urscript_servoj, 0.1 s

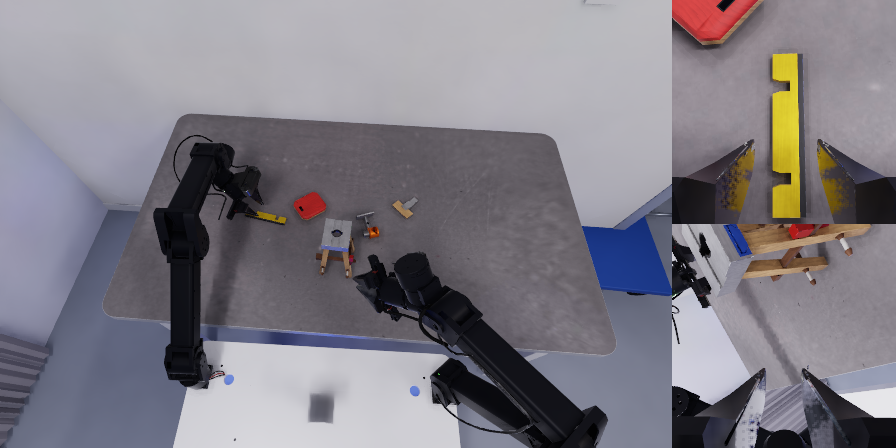R joints 41 52 45 -32 -16 92, 191 -78 198, 39 69 -61, -52 -38 -77, 23. L joints 3 145 134 -83 29 105, 473 228 47, -7 -50 -87, -98 21 -4, 41. Camera -108 -41 973, 50 3 -86, 5 -100 0
servoj([0.7070, 0.9035, 0.7887, -0.5545, -0.2706, 1.6092]) # right
rq_move(189) # right
servoj([0.0453, 2.5361, 2.3346, -1.4481, 0.5091, 1.8354]) # left
rq_move(137) # left

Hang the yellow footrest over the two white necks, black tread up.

servoj([0.7093, 0.9028, 0.7899, -0.5522, -0.2657, 1.6122]) # right
rq_move(195) # right
servoj([0.0462, 2.5408, 2.3346, -1.4510, 0.5115, 1.8280]) # left
